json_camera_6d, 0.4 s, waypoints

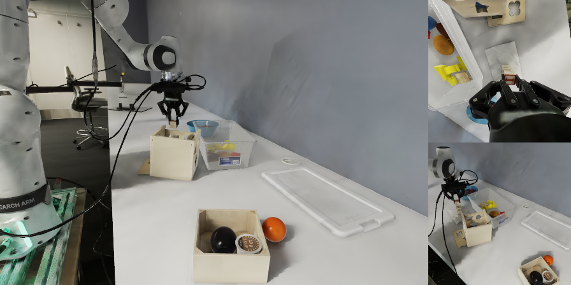R -180 -92 1026, -3 93 36, -99 -7 11, 31. Camera 366, 3 -95 -32
{"arm": {"position": [-0.180, -0.092, 1.026], "rotation": [-0.126, 0.351, -0.928, -0.992, -0.071, 0.108], "gripper": 0.031}}

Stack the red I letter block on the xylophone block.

{"arm": {"position": [-0.178, -0.075, 1.037], "rotation": [-0.126, 0.358, -0.925, -0.992, -0.064, 0.111], "gripper": 0.000}}
